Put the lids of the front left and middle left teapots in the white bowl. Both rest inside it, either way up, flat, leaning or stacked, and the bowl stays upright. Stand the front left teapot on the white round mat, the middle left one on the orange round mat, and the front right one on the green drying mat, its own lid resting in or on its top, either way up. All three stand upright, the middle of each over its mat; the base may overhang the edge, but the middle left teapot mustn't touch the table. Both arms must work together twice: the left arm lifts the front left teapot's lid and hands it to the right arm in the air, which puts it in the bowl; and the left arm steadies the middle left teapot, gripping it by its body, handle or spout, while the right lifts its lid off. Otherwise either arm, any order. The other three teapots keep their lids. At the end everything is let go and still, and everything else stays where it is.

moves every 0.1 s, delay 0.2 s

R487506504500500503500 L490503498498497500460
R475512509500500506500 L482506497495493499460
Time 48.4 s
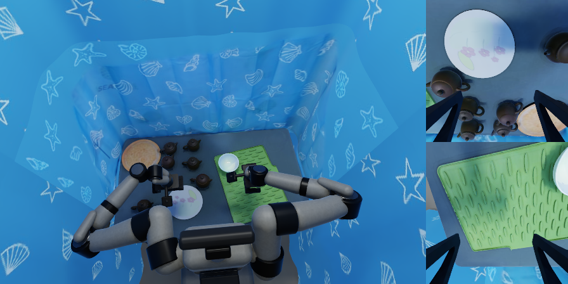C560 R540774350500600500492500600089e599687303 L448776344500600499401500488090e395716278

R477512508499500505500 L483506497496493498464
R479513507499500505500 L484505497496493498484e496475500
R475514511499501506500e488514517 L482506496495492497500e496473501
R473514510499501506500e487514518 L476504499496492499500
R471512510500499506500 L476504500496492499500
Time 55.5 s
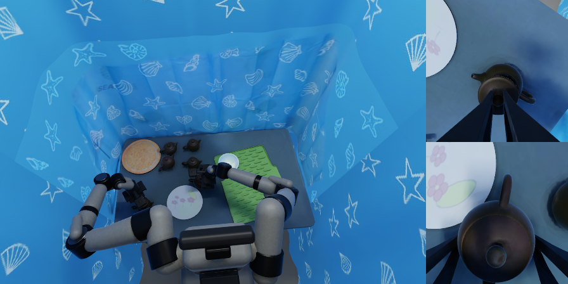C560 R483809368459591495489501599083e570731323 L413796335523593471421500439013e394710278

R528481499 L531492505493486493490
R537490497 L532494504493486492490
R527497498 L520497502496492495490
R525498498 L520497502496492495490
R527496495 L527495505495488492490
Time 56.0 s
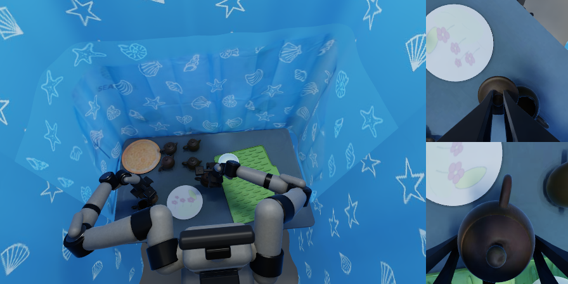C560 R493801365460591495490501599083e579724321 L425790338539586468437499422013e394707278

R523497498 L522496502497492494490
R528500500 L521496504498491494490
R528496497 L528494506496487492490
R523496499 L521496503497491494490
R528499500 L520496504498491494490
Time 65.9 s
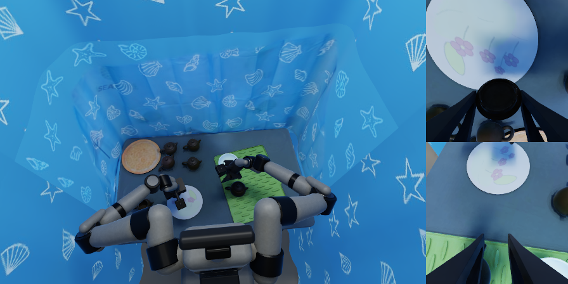C560 R506787361440576474459499591028e593714312 L452798347497600505409499460054e397716282

R478494498497494505500 L503492504510517503490e498487500
R478494497496494506500 L502492505510517503490e498486500
R477494497496493506500 L502489507511517503490
R478495497496493505500 L501488511512516503490
R477494497496493505500 L502490507511517502490
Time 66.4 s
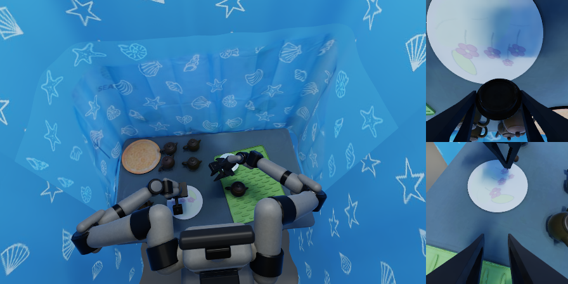C560 R497785361438570465450499587028e588720317 L455796348498598522401501488054e397712280

R478493497496493505500 L501492506510516501490
R478493497496493505500 L500491507511516501490e498483497
R477493497496493505500 L501491507511516500490e498482498
R477494497496494505500 L500490508511516500490
R477493497496494505500 L499488511512515500490
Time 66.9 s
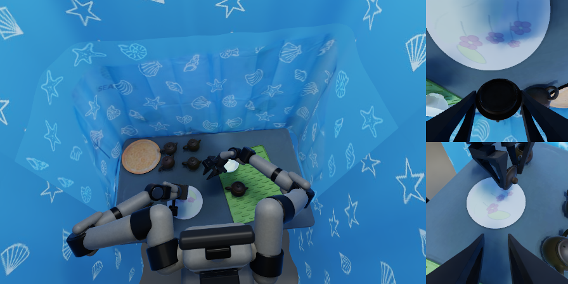C560 R487782362437563454441499581028e580725321 L458793349508592538401501517054e395708278

R478494497496493505500 L503489507511516498490
R478493497496493505500 L502491508510516497490
R480494496496493505500 L500491508510514498490
R482494497497494504500 L499492508509511498490e501488501
R485495497497496503500e485496508 L499493506507509499490e502488502
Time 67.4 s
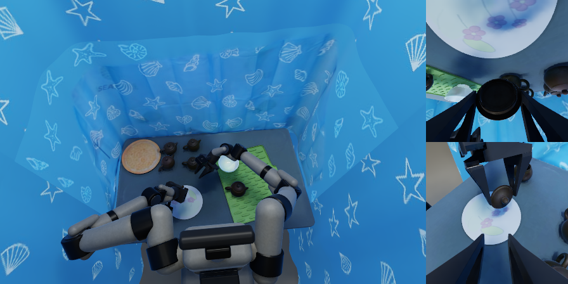C560 R478780363438555445433499574028e570729326 L460790351525583549410502544054e395703276

R491496497499497502500e491492507 L495493509505505501490
R494496500500498501500 L497491512505505500490
R492495502499498502500 L498494508504505500490
R491496499499498502500 L496495508505504500490
R492496497499497502500e492494505 L497494508505504500490
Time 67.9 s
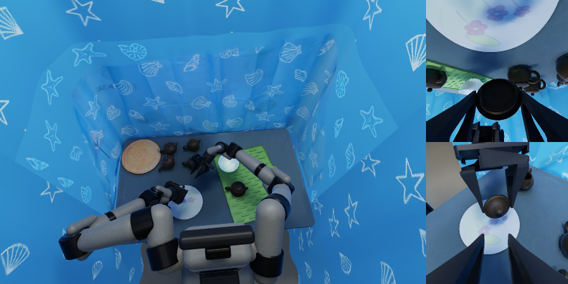C560 R473779362439551440430500571028e564729329 L461789350535579550417502555054e395700275

R493497498499497502500e492492506 L496495507504504500490
R494497499 L495495508504504500490e502493504
R492496499499498501500 L495495508504504501490e502492505
R494497498 L495494509503503502490
R497498497 L499492511504501501490
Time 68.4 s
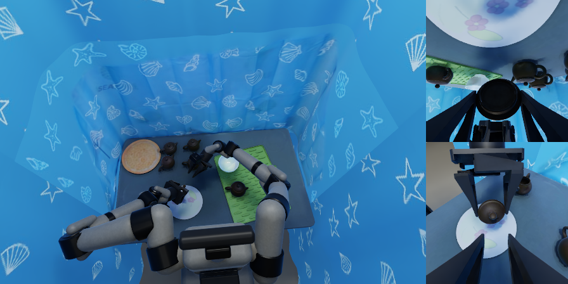C560 R470778363439549437428499569028e561727331 L461789350541576550421502561054e395699275

R499498498e499495502 L499494508
R500498498e499495502 L498495507
L497496507
R499499499 L498497505
L498497504
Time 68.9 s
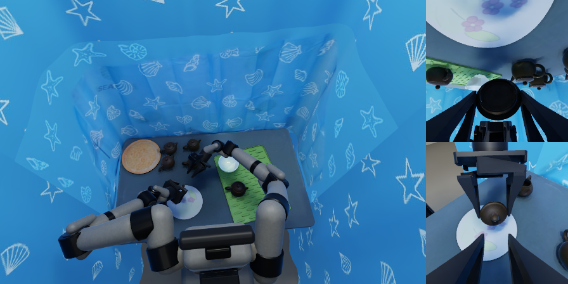C560 R470777362440548436427500568028e559727331 L461788351541575551422501562054e395698276

L498498504
L498499503
hold
hold
hold
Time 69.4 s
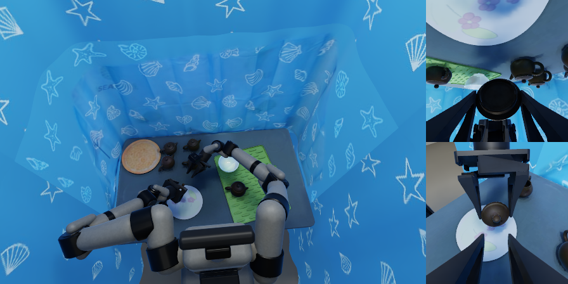C560 R469777362440548436427500568028e559727331 L461787352541575552422500562054e395698276

R493506493500498501500
R488512487500496501500
R488513487500496500500
R491513488500497499500
R494511491e491497502
R494510492500498499500e491496503
R496507495
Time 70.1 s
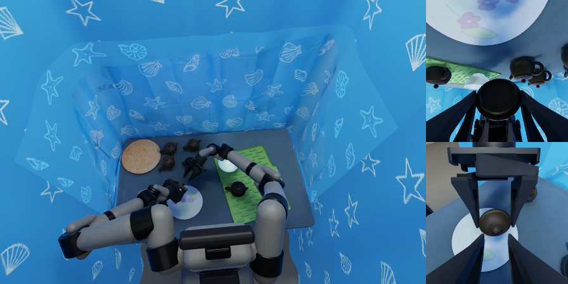C560 R465781357443548433424498564028e555729331 L461787352541575552422500562054e395698276

R496503498500498500500
R497504497
R498505497
R499506496
R499507496500498499500e494495502
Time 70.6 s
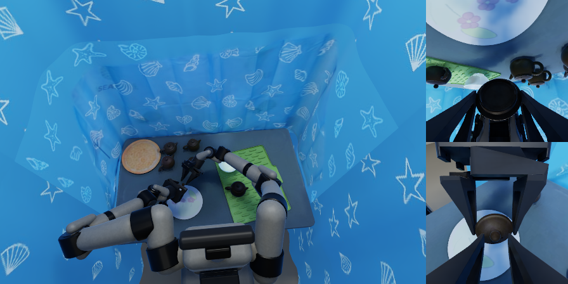C560 R462783355444548432422498563028e552728332 L461787352541575552422500562054e395698276

R499506496e493494503
R498502499
R498498502500500500492
R499500501500500500492
R501501501500500500485
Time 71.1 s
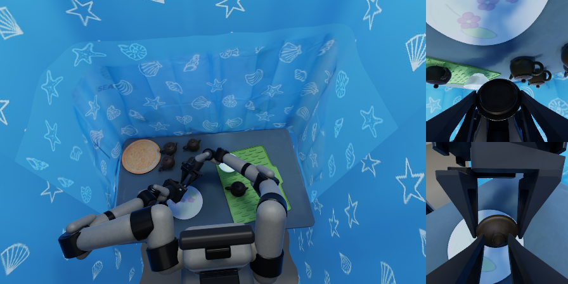C560 R461786353446548431421499561026e551727333 L461787352541575552422500562054e395698276

R501501501500500500487
R501501501500500499490
R501501501500500499491
R501501501500500500495
R501501500500500500495
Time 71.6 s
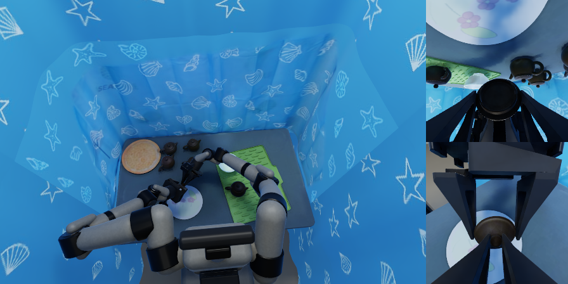C560 R461786353446548431421498561014e550727333 L461787352541575552422500562054e395698276

R501501500500501500495
hold
hold
hold
L500500499500500500518
L501500499500500499518
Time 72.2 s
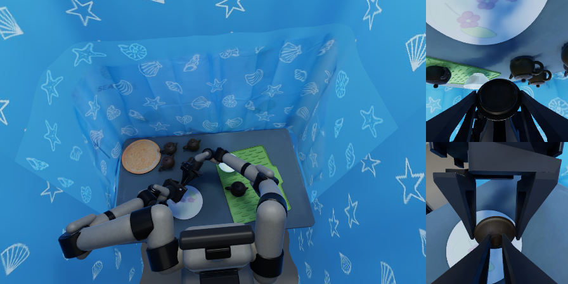C560 R461786353446548431421498561014e550727333 L461787353541575552422500562054e395698276

L501500499500500499513
hold
hold
hold
hold
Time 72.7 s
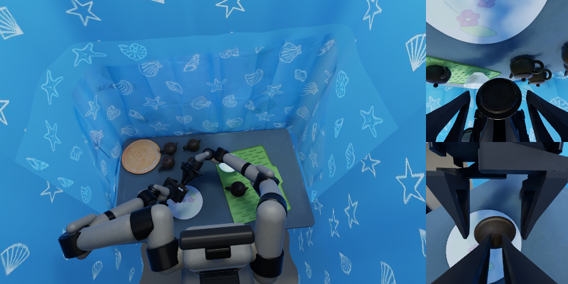C560 R461786354445548431421498562014e551727333 L461787353541574552422500562070e395698276

R504496506 L491491492498497501500
R509492512 L482483484497493502500
R509493510 L485486487498494502500
R514495513502501498490 L485496492497490503500
R519496515503502497490 L483500492494484503500
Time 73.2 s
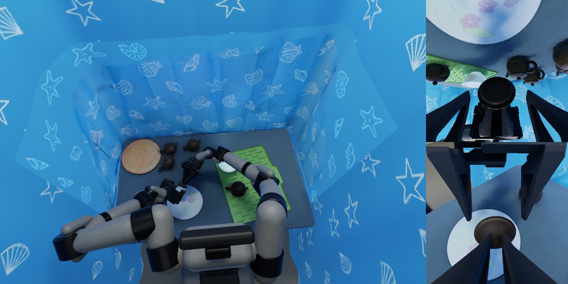C560 R462784356445548432422498562014e551726333 L457783350538576553419499559070e395692273

R525497519504504496490 L484502489492482503500
R526499518505506495490e517481502 L480503492493483504500
R525501517506507495490e518480502 L483505491492483503500
R524500518506506495490 L483506491491483502500
R523500518506507495490 L484506492492483501500
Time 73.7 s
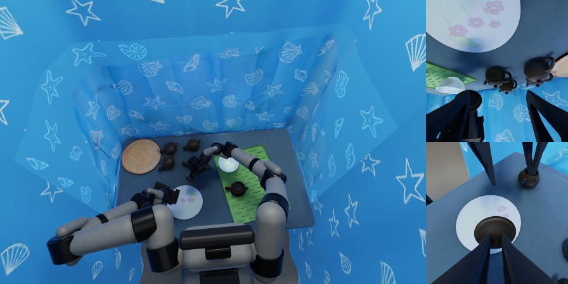C560 R472784362444556438425499567013e557721333 L448783347519582554406499534070e396686271

R523502516506506495490 L483507491492483502500
R525503515505506494490 L483507491491482501520
R525503516505506494490 L482506493492482501520e505494503
R524502516506506494490 L480507494492482500511e505494503
R524502516506506494490 L482501502494483500500
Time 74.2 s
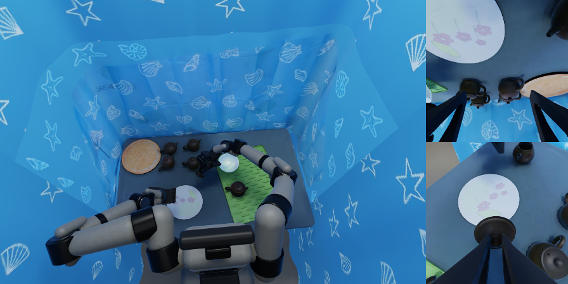C560 R483785370443565450433499575013e565714333 L439787343501590544400500502084e396684271

R524502516505506494490 L484497507496483500500
R525502516505507493490 L484504497493483499500
R525503515505506493490 L481506495493482498500
R524502515505506494490 L482504497494482498500
R524502516505506493490 L482505496493482498500
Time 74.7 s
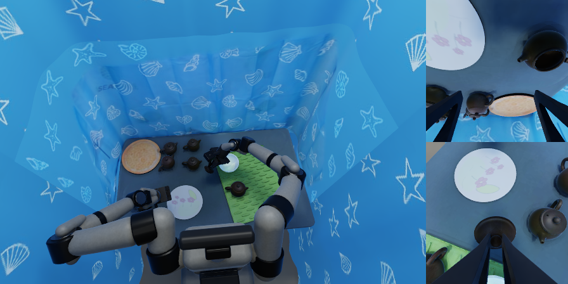C560 R495786376446575462442500582013e571708331 L430790340490595529404499471090e398682271

R524502515505506493490 L482506496493483497500
R523501516505506494490 L482506496494483496500
R524501516504506493490 L483506495494482496500
R525502515504506493490 L483505495494482496500
R524501516504506493490 L483505495495482496500
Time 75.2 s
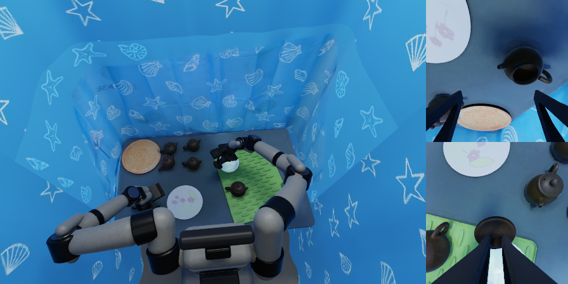C560 R506788383451583473451499587013e574704330 L421792338489598514418499442090e397682272

R523502515504506493490 L484505496495483496500
R519501513503505494490 L486505495496486496500
R517501510502504495490 L488504497497489497500
R512501507501502497490e504501498 L495502498498494498500
R510500506502502498490e504502498 L495501500499495498500
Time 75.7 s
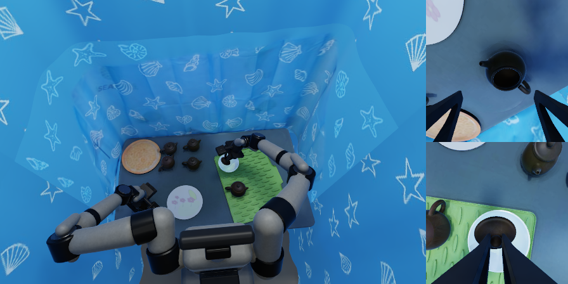C560 R515789389458589482460500592013e576701329 L414795336494600504438499422090e397683272

R509500505501502498490 L495501500499494498500
R509502503500501497490 L493502499499494498500
R507502504500501497490 L496501499499495498500
R507502503500502498490 L496501500499496498500
R506501502500501498490 L496501500500496498500
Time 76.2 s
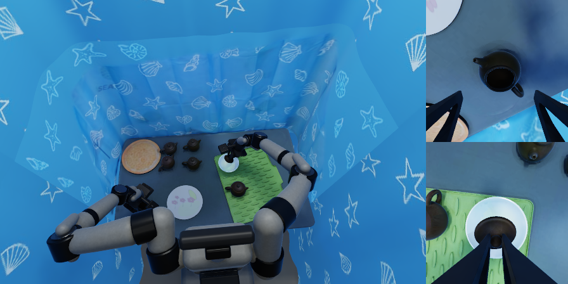C560 R520789392461591485463499593013e577701328 L411796335497600500446498416090e397683273

R506501502501501498490 L496501500500497499500
R506500503 L499501500499497498500
R505500504 L498500501500497498500
R504499503
R503500502
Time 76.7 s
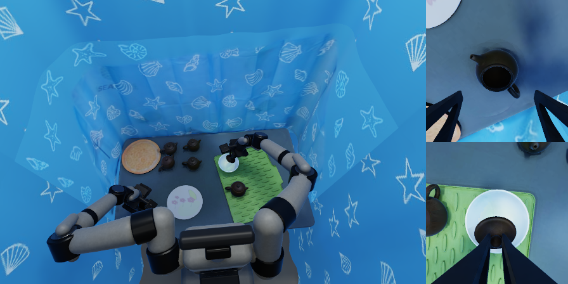C560 R522790392463592486465500594013e577701328 L409796335498600499451498413090e397683273

R502499501 L502500501
R502499501 L502500501
R502499501
R502499501
hold
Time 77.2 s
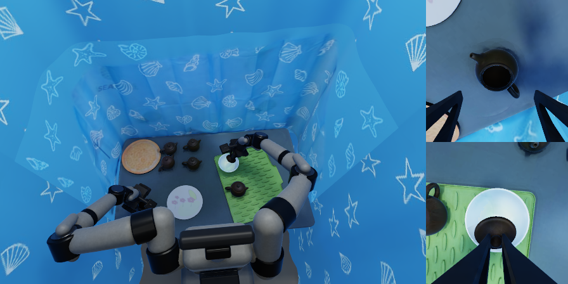C560 R522790392463592486465500594013e577701328 L409796335499600499452499413090e397683273

hold
hold
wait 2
R493513499 L500514500500498500500
R488524497 L500526501500496500500
R483526495 L500527499499495501500
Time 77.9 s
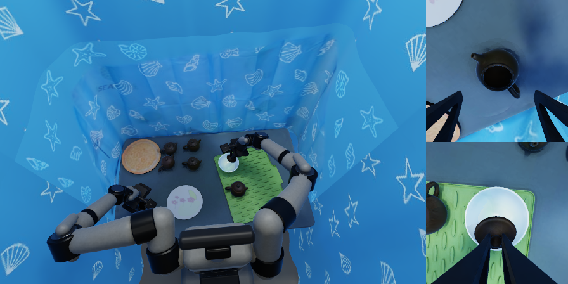C560 R523790393464592487465499594013e577701328 L409797335500600500452499412090e397684273

R486525494 L501521500500497501500
R494521498 L499517502500497501500
R497517499 L496516501
R497515498 L498513501500498501500
R494512498 L498510502
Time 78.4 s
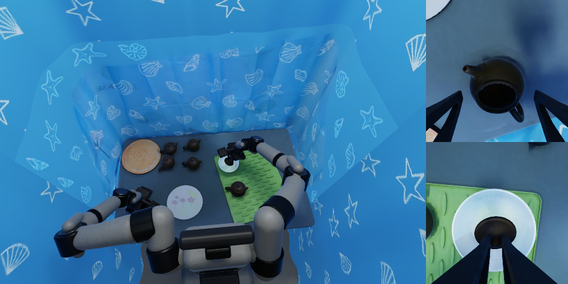C560 R520800393465593487465500594013e573707330 L409807335500600498458499409090e396691276

R493510498 L497508503501498501500
R495508499 L497506502
R495507499 L497505501
R495506499 L498505501
R495506499 L497505502
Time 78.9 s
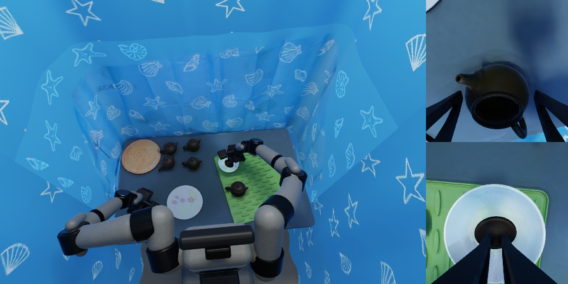C560 R520805393465593487465500594013e571710330 L410812335501600498460499408090e396695278

R496506499 L496505502500499502500
R496505500 L497504502
R496504499500501500516 L497502501501499502492
R496503499500501500516 L497501501500500502492
R497502499500500500513 L498501500500500501485
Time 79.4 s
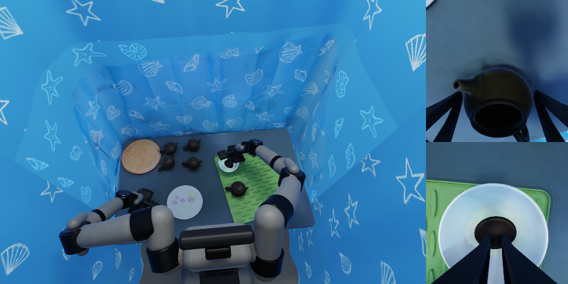C560 R520807393464592487465500594014e571711331 L410814335501600498461499408088e396696278

R496502498 L498501500500500501485
R496502498 L497500500500500501485
R497502498 L497500500500500501485
R499501499 L498500500500500501492
L498500500500500501492
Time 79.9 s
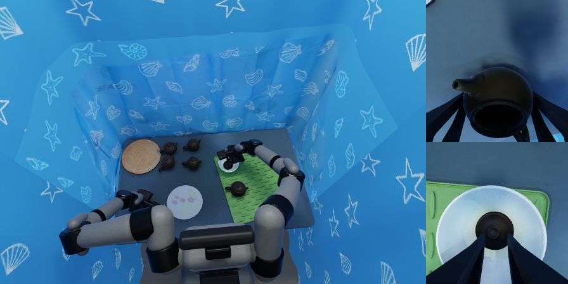C560 R519807393464593487465499594027e570712331 L410814335501600499461499408074e396696278

L498500500500500501492
hold
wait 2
R499484500 L499491500
R499467500500501501500 L499482500
R488459502499504504500 L510471501500498500490
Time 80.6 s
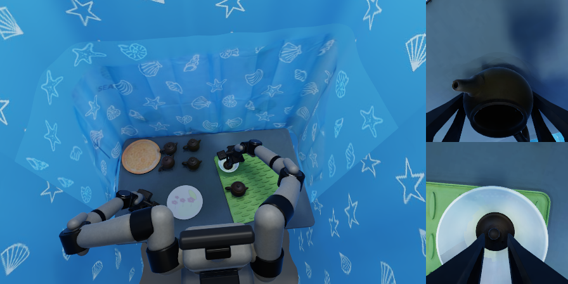C560 R519807392465593487465500594027e570711331 L409814335500600499461499408074e396696278

R483462505498508505500 L517464501499496499490
R475479500497508507500 L531477502499495498490
R473492498498507508500 L535490505500493499490
R472498498498508509500 L540498502499492499490
R481498497498505506500 L532500500498496497490
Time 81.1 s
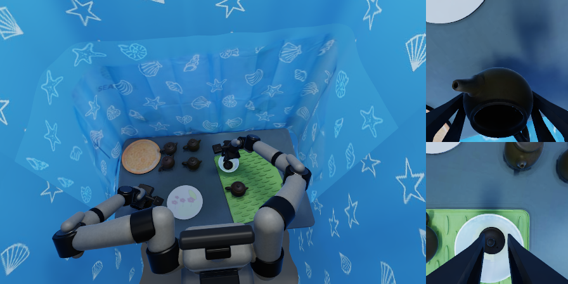C560 R510793393456589489474499597027e573705330 L414802338497600501467500405074e397689276

R481498499498505506510 L530499502499496497490
R476498501498507507510 L533499503499493499490
R469500498498508509506 L543499503499492498490
R478500497499504506500 L536499502499497497490
R480499498499505506500 L532500501498496498490
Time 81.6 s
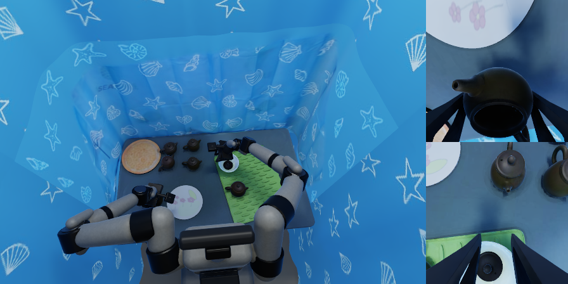C560 R500793393445583493486499599036e572709330 L428802340497600501480500402074e397694279

R477498500499508507500 L534501500498493499490
R471499499499508509500 L543500502499493498490
R479500497499504506500 L536499499499498496490
R480499498499505506500 L531502499498497497490
R475498500499508508500 L533504500498493499490
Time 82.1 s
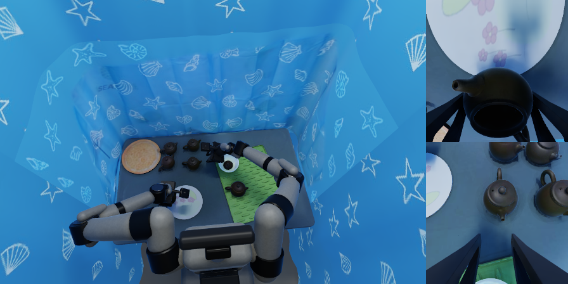C560 R488793392436576499497499600036e570714330 L444801342498600501490501400074e399703286

R470499499499508509500 L544504502498493498490
R479500496499504506500 L534503498498498497490
R480499498500505506500e497516497 L519516499499500498490
R477497501501507507500 L509527498499499500490
R476500497500507507500 L507531497499498500490
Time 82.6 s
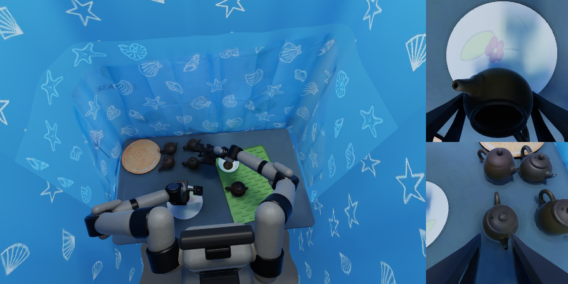C560 R478794393428569506508500600036e567720330 L458803343500600500499500400074e404713293

R479501495499504506500 L512520500
R483499498500504506500 L508509502501500499518
R485497501501505505500 L503502502501500499518
R486498500500504505500 L502501500500500499513
R487498500500503504500 L502500501
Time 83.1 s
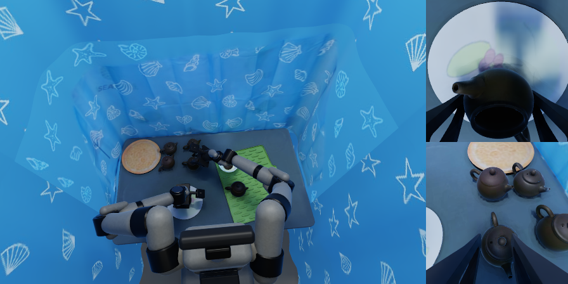C560 R469794393423562515518499598036e564727329 L460813342499600498501498400083e406720294

R489497501500503504500 L502499501
R492497502500502503500
R494498501500502503500
R495498502500502503500 L502500501
R494498501500502503500
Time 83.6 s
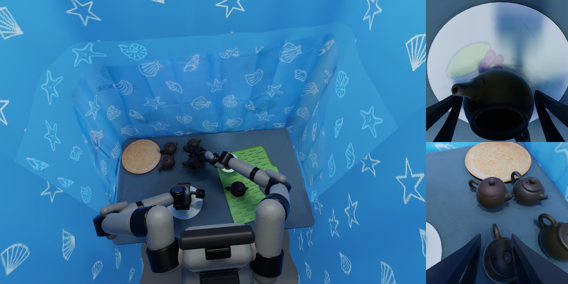C560 R464794392421559518522499598036e562730328 L460813342499600499502499400090e407720294

R494498501500502503500
R495498501500502502500
R498498502
R499498502
R500498502
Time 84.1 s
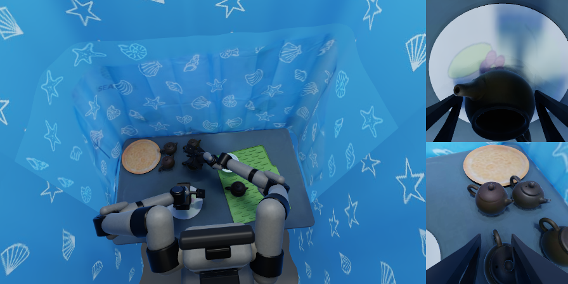C560 R461794392420556520524499597036e561732328 L461813343500600499501499400090e407720294

R500498502
R500498502
hold
hold
hold
R497500500500501501500 L500485500
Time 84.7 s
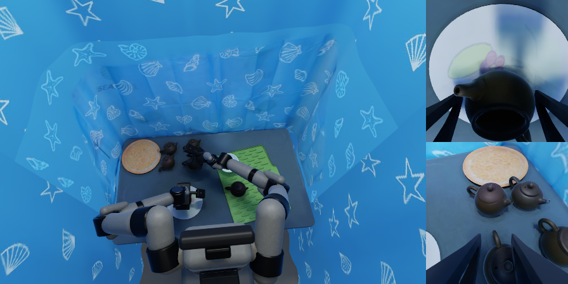C560 R461793393420556521525500597036e561732328 L461813343500600499501499400090e406720294

R495500500501501502500 L499470501
R495500499 L499469501
R495501499500501501500 L488475505499495498500
R494500500501502502500 L482477508498491494500
R494500499 L482480509499493494500
R494501499500502502500 L481490510500493493500
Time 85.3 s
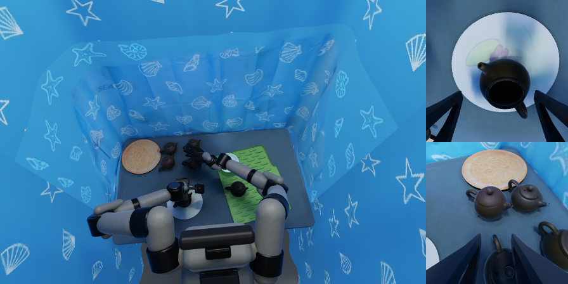C560 R459793393419554523527500596036e560733328 L460802346504600500505500400090e404714293

R492501500501503502500 L479498511500490489500
R494501499 L482500510501492494500
R493501498501501502500 L479503509500492494492
R492500500501502502500 L478504513500490490492e496494493
R493501499 L480502513501492494485e497494497
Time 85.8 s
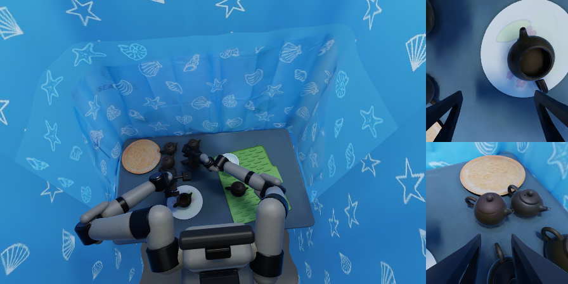C560 R456793393418551526531500595036e558735327 L451796354518598504519500402088e399709287

R492500499501501502500 L477501512502492495485
R492501500502503502500 L480498518503491490485
R494501499 L481501513502492495485
R493501498501501502500 L479505509501492495485
R492500499501502502500 L481502515503490490485
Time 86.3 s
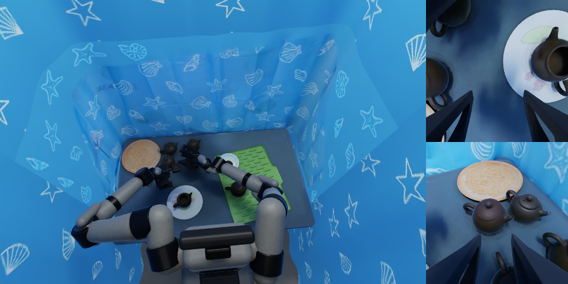C560 R453793393417548530534501594036e555737326 L441796364531594512534500406059e397709285

R494501499 L480501513503492494489
R493501499501501501500 L481502512503492495495
R492501500502502502500 L481501517504490491500
R493501499 L481502513502492494500
R493500498501501501500 L485502510502494495500
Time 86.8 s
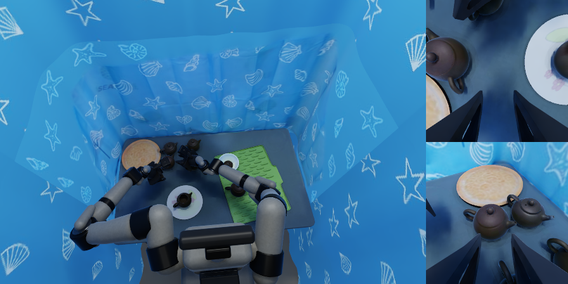C560 R450793393417545533537501593036e553739325 L432796371540589522547500412038e397709283

R494500500502502501500 L490501512504494493500
R494500500502502502500 L483501513504492494500
R496501499 L490502506502496496500
R498501500 L493502505501497497500
R497500501501501500500 L494501507502496496500
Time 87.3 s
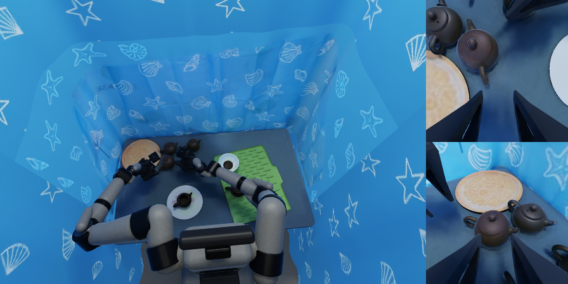C560 R446793393417542536540500592036e550741325 L423796378545583532558500418038e397713283

R496499500 L493500507502496496500
R497500499501501501500 L494501505501497498500
R498501500 L495501504501498498500
L497500504501498498500
R498500500 L497501502501498498500
